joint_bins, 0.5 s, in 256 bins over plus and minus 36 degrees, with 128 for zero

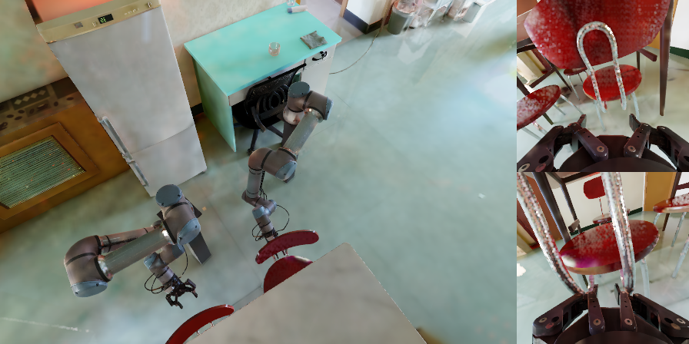R joints -170 10 69 -198 -42 147, -447 150 -383, -79 19 -59, 40 87 -27, 37. L joints 166 0 142 -214 -37 88, -293 688 -249, -81 1 -59, 20 94 -27, 88. Camera -712 618 1455, 35 -37 -86, -72 -69 0

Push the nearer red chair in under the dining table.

135 139 80 171 131 121 111 128 128 128 128 128 128 255
